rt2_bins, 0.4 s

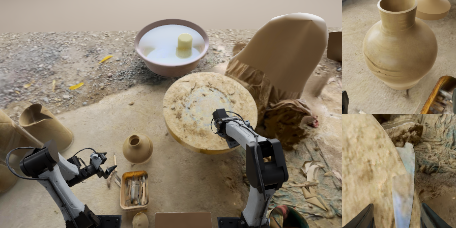R 386 -338 21, 12 -59 -80, -97 -25 5, 45. L 310 343 -127, 62 -62 -49, -71 -71 0, 98. Camera 28 -9 892, 50 1 -87, 2 -100 0

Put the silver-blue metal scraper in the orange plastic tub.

0 120 133 115 138 134 128 254 128 128 128 128 128 128 0
